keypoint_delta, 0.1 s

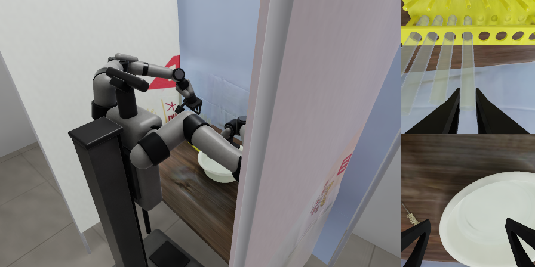R 112 742 871, 2 100 -1, -74 2 67, 89. L -17 700 1235, 32 92 24, -58 -1 81, 18. Camera 909, 0 56 83, 100 0 0

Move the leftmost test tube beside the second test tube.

R500500500500500500500500500 L501505499503500495497499502
